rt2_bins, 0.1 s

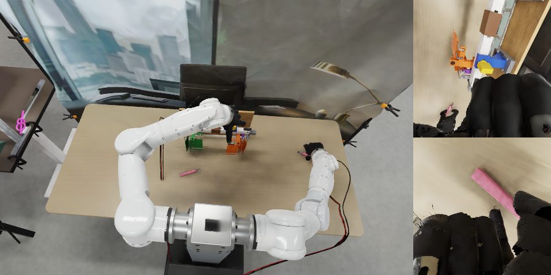R 523 -544 17, 1 0 -100, -96 26 -1, 28, tips -23 -134 203, -18 -165 198, -21 -125 110, -6 -125 109, 8 -117 98. L 456 -54 337, -17 9 -98, 83 -53 -19, 93, tips -69 79 201, -51 214 202, -19 123 108, -9 124 94, 8 116 92. Camera -135 20 1262, 50 2 -86, 7 -100 2

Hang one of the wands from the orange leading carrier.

0 128 128 125 128 128 128 184 128 128 128 128 128 128 128 128 128 128 128 128 128 128 128 128 128 128 128 128 128 1 128 128 128 128 128 128 128 128 128 128 128 128 128 128 128
